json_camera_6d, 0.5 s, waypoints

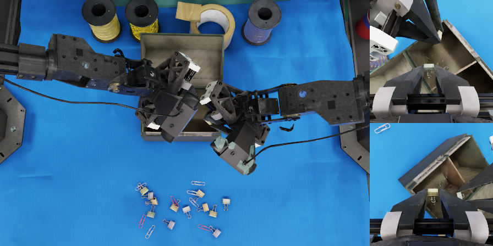R 54 -4 689, -55 15 82, -71 -60 -36, 15. L 13 -50 688, 60 15 78, -56 78 28, 15. Camera 781, 2 -23 -97
{"right": {"position": [0.054, -0.004, 0.689], "rotation": [-0.441, 0.784, -0.437, -0.710, -0.603, -0.364], "gripper": 0.015}, "left": {"position": [0.013, -0.050, 0.688], "rotation": [0.566, 0.608, -0.556, -0.561, 0.779, 0.281], "gripper": 0.015}}

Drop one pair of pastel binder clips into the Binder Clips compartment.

{"right": {"position": [0.054, -0.004, 0.688], "rotation": [-0.439, 0.781, -0.444, -0.707, -0.605, -0.366], "gripper": 0.029}, "left": {"position": [0.012, -0.049, 0.687], "rotation": [0.568, 0.611, -0.552, -0.564, 0.777, 0.280], "gripper": 0.028}}
